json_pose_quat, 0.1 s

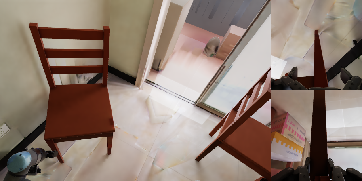R 218 -1107 359, 61 -61 -51, 69 73 -5, 36. L 379 353 409, 47 -2 -88, 1 100 -2, 87. Camera -10 8 1447, 66 -15 -74, -5 -99 16
{"right": {"position": [0.218, -1.107, 0.359], "rotation": [0.452, 0.310, 0.811, -0.204], "gripper": 0.036}, "left": {"position": [0.379, 0.353, 0.409], "rotation": [0.244, 0.003, 0.970, -0.011], "gripper": 0.087}}

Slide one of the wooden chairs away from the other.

{"right": {"position": [0.220, -1.122, 0.358], "rotation": [0.458, 0.299, 0.814, -0.194], "gripper": 0.000}, "left": {"gripper": 0.088}}
